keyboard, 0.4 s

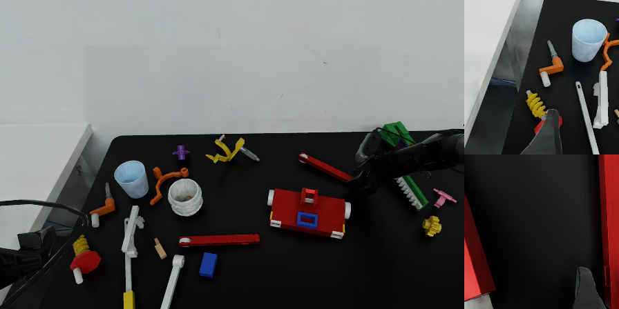R 294 602 465, -46 83 33, 58 -1 82, 38. L -299 346 178, -11 62 78, 99 0 14, 70. Camera 635, -3 73 68, 100 4 0

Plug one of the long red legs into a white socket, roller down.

R> a3 f4 w2 L> x1
